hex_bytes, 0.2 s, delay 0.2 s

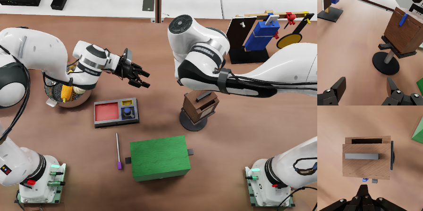R 152 799 475, 26 96 5, -79 24 -56, 0. L -44 927 561, 85 51 -13, 4 -31 -95, 74. Camera 1105, 1 91 42, 100 -1 0

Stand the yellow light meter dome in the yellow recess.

8078017FB800800800FFD75074C7228987837212CC
